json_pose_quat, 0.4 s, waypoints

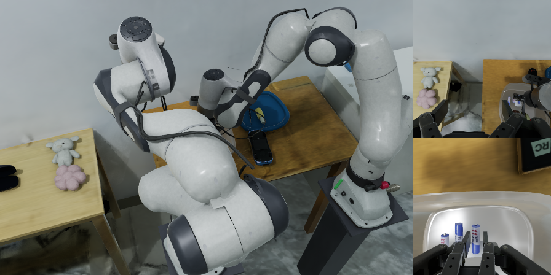R 393 144 17, 3 9 -100, -15 -99 -9, 23. L 354 361 413, 50 0 -87, 2 -100 1, 87. Camera -513 416 1164, 61 -19 -77, -30 -95 0
{"right": {"position": [0.393, 0.144, 0.017], "rotation": [0.045, -0.996, 0.073, -0.012], "gripper": 0.023}, "left": {"position": [0.354, 0.361, 0.413], "rotation": [0.003, 0.966, 0.009, 0.259], "gripper": 0.087}}

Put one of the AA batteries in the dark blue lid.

{"right": {"position": [0.390, 0.143, 0.029], "rotation": [0.045, -0.996, 0.073, -0.009], "gripper": 0.000}}
